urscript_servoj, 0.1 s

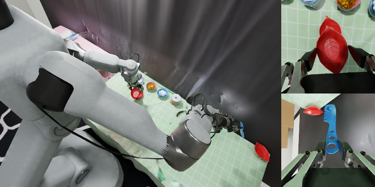R joints -25 33 -42 60 -79 -17 -38, 578 -667 210, 64 -62 -46, 70 71 1, 29. L joints 22 -82 44 -67 -113 13 -72, 474 -18 93, 20 6 -98, 26 -96 -1, 71. Camera -78 -510 1009, 48 39 -78, 63 -78 0
servoj([-0.4394, 0.5775, -0.7252, 1.0501, -1.3870, -0.2959, -0.6639]) # right
rq_move(183) # right
servoj([0.3813, -1.4348, 0.7602, -1.1645, -1.9648, 0.2305, -1.2540]) # left
rq_move(75) # left

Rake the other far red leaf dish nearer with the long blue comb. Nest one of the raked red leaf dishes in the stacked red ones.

servoj([-0.4395, 0.5804, -0.7140, 0.9472, -1.3660, -0.2765, -0.5808]) # right
rq_move(255) # right
servoj([0.3229, -1.4611, 0.7851, -1.0336, -1.9959, 0.2679, -1.1737]) # left
rq_move(132) # left
